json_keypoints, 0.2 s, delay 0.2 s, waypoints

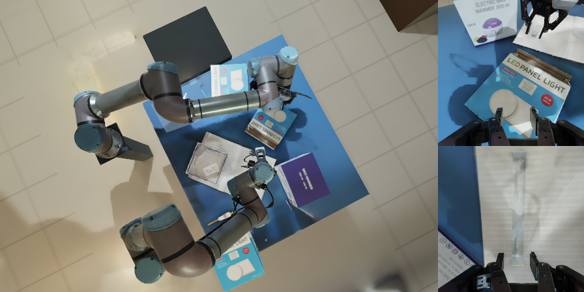R 640 -145 19, 16 4 -99, -64 76 -7, 44. L 826 78 94, -19 -43 -88, -91 42 -1, 45. Camera 434 -78 1420, 4 8 -100, 89 -45 0
{"right": {"points": [620.2, -150.7, 137.5, 660.2, -169.6, 21.4, 619.1, -121.0, 16.9]}, "left": {"points": [848.7, 128.8, 200.2, 796.1, 91.5, 93.8, 855.2, 64.0, 94.3]}}

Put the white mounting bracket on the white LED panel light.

{"right": {"points": [620.6, -151.0, 140.0, 660.3, -170.2, 24.0, 619.8, -121.2, 19.5]}, "left": {"points": [848.8, 128.7, 199.5, 796.0, 91.3, 93.4, 854.5, 63.9, 93.6]}}
